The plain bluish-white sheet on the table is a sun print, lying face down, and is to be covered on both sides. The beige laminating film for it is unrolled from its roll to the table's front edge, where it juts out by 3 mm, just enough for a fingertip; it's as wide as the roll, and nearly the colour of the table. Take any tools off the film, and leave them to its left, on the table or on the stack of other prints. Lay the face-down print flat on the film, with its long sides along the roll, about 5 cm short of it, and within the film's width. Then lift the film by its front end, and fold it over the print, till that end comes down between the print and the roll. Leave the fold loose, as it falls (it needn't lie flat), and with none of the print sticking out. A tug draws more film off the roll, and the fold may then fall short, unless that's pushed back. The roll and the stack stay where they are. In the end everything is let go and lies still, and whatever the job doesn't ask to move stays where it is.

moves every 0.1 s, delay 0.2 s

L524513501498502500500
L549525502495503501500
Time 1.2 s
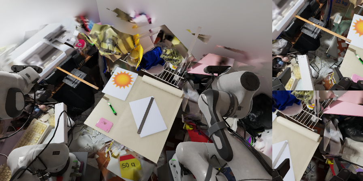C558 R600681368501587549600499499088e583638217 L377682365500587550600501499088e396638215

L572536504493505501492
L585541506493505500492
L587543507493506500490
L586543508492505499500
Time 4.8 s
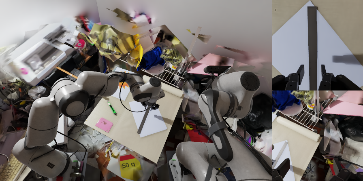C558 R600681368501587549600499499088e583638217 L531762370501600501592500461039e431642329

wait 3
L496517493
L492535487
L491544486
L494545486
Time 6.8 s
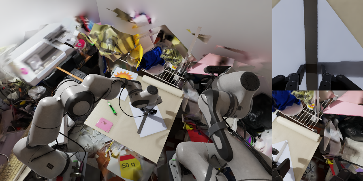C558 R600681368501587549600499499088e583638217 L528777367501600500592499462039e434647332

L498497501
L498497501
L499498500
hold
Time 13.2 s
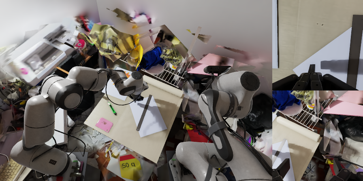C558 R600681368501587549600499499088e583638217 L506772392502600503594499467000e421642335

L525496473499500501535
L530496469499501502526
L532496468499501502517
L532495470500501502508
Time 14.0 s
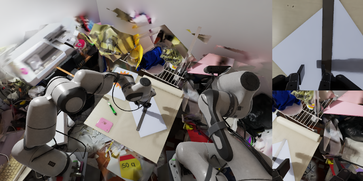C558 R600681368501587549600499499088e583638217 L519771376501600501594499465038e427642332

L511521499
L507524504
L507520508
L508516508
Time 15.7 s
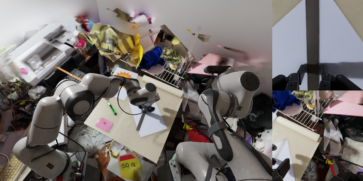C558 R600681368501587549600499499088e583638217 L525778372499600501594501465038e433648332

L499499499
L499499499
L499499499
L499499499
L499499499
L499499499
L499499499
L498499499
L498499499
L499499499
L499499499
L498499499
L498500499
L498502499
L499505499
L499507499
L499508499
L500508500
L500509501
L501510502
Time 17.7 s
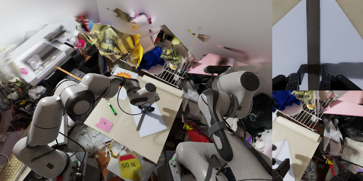C558 R600681368501587549600499499088e583638217 L524778372499600501594501465038e433648333

L501511502
L501511502
L501511502500500499494
L501511502500500499494
L501511502500500499490
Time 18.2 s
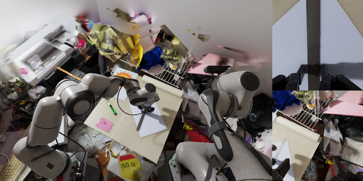C558 R600681368501587549600499499088e583638217 L524779372499600500594501465037e433648333

L499512501500500500494
L499511501500500500488
L498511501500500501492
L497511501500500501474
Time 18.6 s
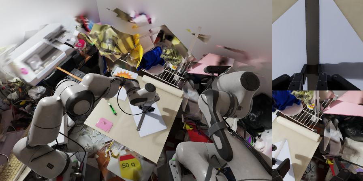C558 R600681368501587549600499499088e583638217 L525778372500600501594500465026e433648333

L497511501500500501475
L497511501500500501475
L497510501
L497510501
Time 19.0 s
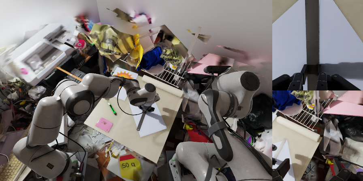C558 R600681368501587549600499499088e583638217 L525778372500600501594500465025e433648333

L497509501
L500500500
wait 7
L500495500500500500490
L500490500
L500483500
L500476500
L500467500
L499461499
L497466497
L496474495
L496483493
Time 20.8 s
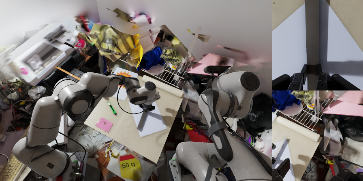C558 R600681368501587549600499499088e583638217 L526773374502600502594499465025e432646332

L495488492
L496490492
L496490494
L497491497
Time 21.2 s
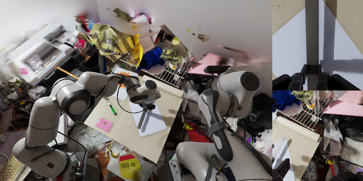C558 R600681368501587549600499499088e583638217 L526770373501600502594500465025e431644331

L498494499
L499498500
hold
L501502500
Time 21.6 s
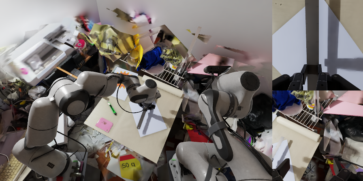C558 R600681368501587549600499499088e583638217 L525768372500600501594500465025e430642330

L501502500
L502502501
L502502501
L502502501
L502502501
L502502501
L502502501
L502501501
L502501501
L502501501
L502501501
L502501501
L502501501
L502500502
L502500502
L502500502
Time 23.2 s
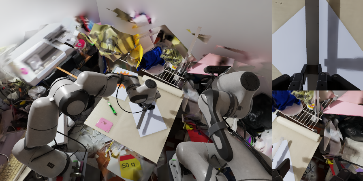C558 R600681368501587549600499499088e583638217 L524768372500600501594500465025e430642330

hold
hold
hold
L497498506
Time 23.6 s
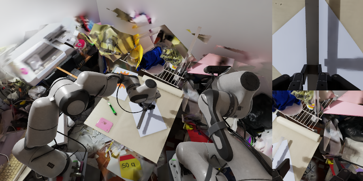C558 R600681368501587549600499499088e583638217 L525768372500600501594500465025e430642330

L494496512
L486496524
L480496534
L474497541
L472499545
L470501547499501501490
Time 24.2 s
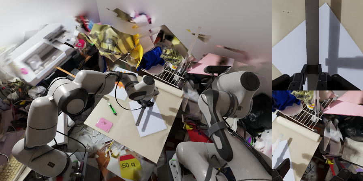C558 R600681368501587549600499499088e583638217 L522767379501600501594499465025e428643332

L469502549
L468503550498502501490
L469503551
L469502551
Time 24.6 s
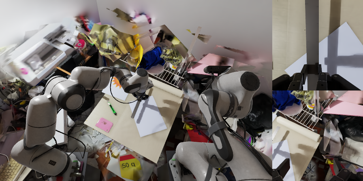C558 R600681368501587549600499499088e583638217 L513767395502600502593499464025e424645336

L470502551498502502490
L471502551
L472503551
L474506547
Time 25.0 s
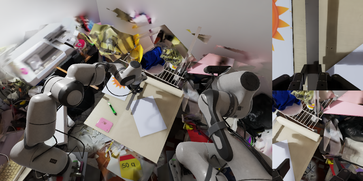C558 R600681368501587549600499499088e583638217 L503767411502600502593499463025e420649341

L477509542
L482513534
L485516529
L491519519
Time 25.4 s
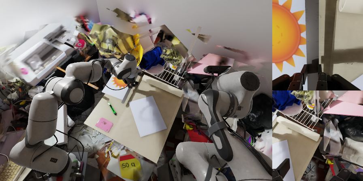C558 R600681368501587549600499499088e583638217 L495769426502600502593499462025e418655345

L495521512
L499518505e510514503
L500515502e510510501
L502508501
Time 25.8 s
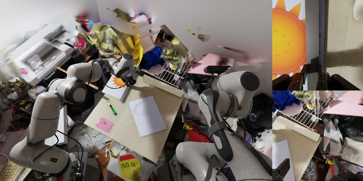C558 R600681368501587549600499499088e583638217 L491775432502600501593498462025e418661348

L503502502
L503499502
L502499502
L502499501
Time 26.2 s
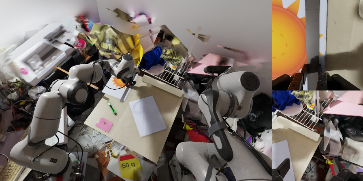C558 R600681368501587549600499499088e583638217 L491778432502600500593498462025e419664349

hold
L501499501501501501514
L501499500500501501513
L500499500500501500513
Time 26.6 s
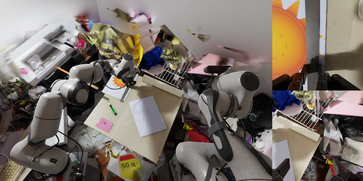C558 R600681368501587549600499499088e583638217 L492778432501600500593499462025e420664348

L499500500500500500506
L498500499
L498500499
L499500498
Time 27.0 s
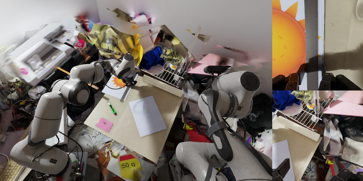C558 R600681368501587549600499499088e583638217 L492778433501600501592499461038e420664348

L499500498
L499500498
hold
L499500498
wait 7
L500478496
L501458492
L505457469500507500500
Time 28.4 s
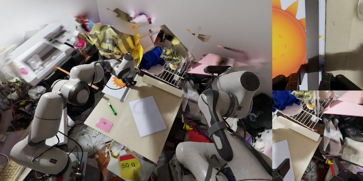C558 R600681368501587549600499499088e583638217 L492778432501600500592499461037e420663348

L506464445500513500500
L506478423500519501500
L506490412501521501500
L504496409502522500500
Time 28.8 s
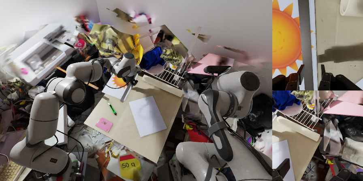C558 R600681368501587549600499499088e583638217 L495768425503600500590498456037e418655345

L502497409503523500500
L501496412504524500500e494453461
L501494414504524500500e496456460
L502492415505523500500
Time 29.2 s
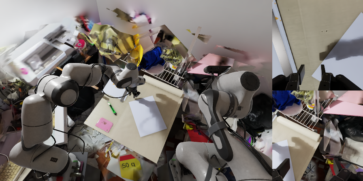C558 R600681368501587549600499499088e583638217 L500767398504600498579495439037e416642337

L504491416505523500500
L506491416505523499500
L508492418505524499500
L509492419505524499500
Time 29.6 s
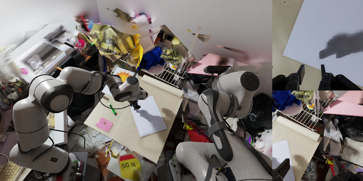C558 R600681368501587549600499499088e583638217 L502767372505600498564495424037e415632328

L510493420506524499500
L511496425506523499500
L511498429506523498500
L510509448505517498500
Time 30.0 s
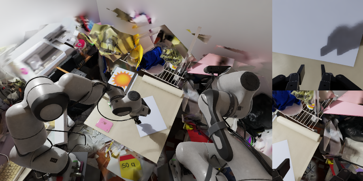C558 R600681368501587549600499499088e583638217 L505767345506600497547495412037e416626319

L508519465504510498500
L507524484503505499500
L508526494502502498500
L510523499e518514510
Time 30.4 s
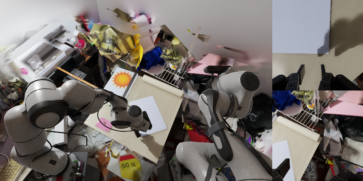C558 R600681368501587549600499499088e583638217 L506770328506600499532498405037e419624314

L511519500e516513509
L512512500
L513506500
L514502501
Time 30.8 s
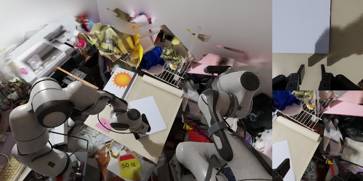C558 R600681368501587549600499499088e583638217 L505776327506600499532498405037e423626315

L514501502
L512502501
L509502501
L505502501
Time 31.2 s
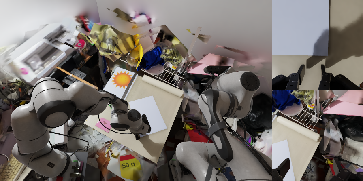C558 R600681368501587549600499499088e583638217 L507776327507600500531498405037e424627315

L502502501
hold
hold
hold
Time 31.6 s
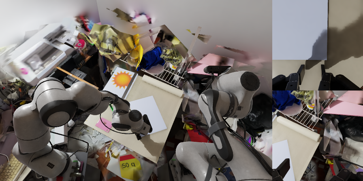C558 R600681368501587549600499499088e583638217 L509777327507600501531498405037e425628316

hold
L499498500
L499498500
L499498500
L499498500
L499498500
L499498500
L499498500
L499498500
L499498500
L499498500
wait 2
L498500499
L498500499
L497501499
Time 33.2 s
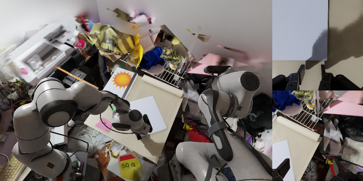C558 R600681368501587549600499499088e583638217 L509777327508600501531498405037e425628316

L497501499
L499503500
L501506501
L502508501
L503510501
L505512502
L507514502
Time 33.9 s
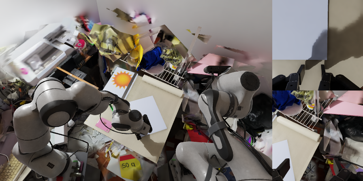C558 R600681368501587549600499499088e583638217 L508777327507600501531498405037e425628316

L512514501500498500500
L517514501500497500500
L522513501500495500500
L525512501500494500500
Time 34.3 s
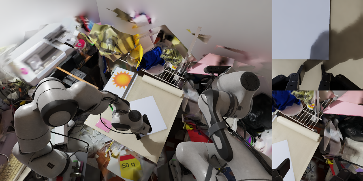C558 R600681368501587549600499499088e583638217 L508778328507600501532499405037e425628317

L526513502500493500500
L525513503500492501500
L525513504500492501500
L524513504500492502500
